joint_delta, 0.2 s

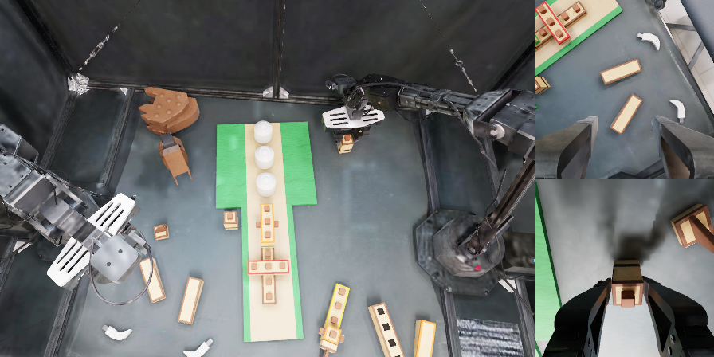R joints -45 15 18 0 56 30, 276 -199 34, 0 0 -100, 23 -97 0, 31. L joints -30 -27 24 2 72 -2, -139 218 251, -16 -30 -94, -87 48 -1, 48. Camera -260 -17 867, 44 2 -90, 8 -100 1

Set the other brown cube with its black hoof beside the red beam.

R500476481500546499469 L499449511499540501500
